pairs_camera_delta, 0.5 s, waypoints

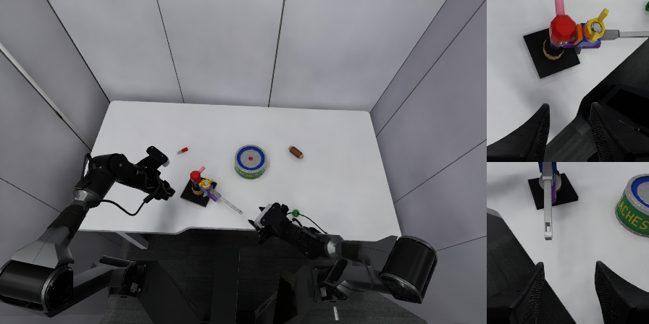R 46 179 862, -60 -15 78, 64 -68 36, 46. L -234 81 797, 33 33 88, 75 48 -46, 36. Camera 936, 2 -49 -87

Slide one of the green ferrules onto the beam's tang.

R: position x=+68 y=-11 z=+44 rotation rx=-21.5 ry=+21.4 rz=-6.2 grip=+2 | L: position x=-30 y=+23 z=+12 rotation rx=+5.7 ry=+1.5 rz=-21.6 grip=-1
